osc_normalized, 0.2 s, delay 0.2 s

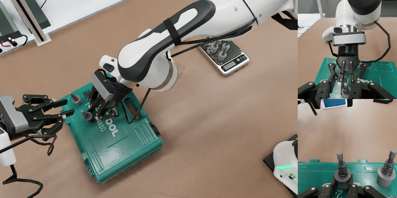R 479 26 111, -3 82 -57, 100 3 -1, 26. L 477 70 241, 6 -88 -47, -100 -7 0, 37. Camera 152 15 810, 36 -24 -90, -53 -85 1

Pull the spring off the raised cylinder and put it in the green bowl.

[0.004, 0.004, 0.176, 0.091, 0.007, 0.024, 1.00, 0.000, 0.000, 0.000, 0.000, 0.000, 0.000, 0.20]
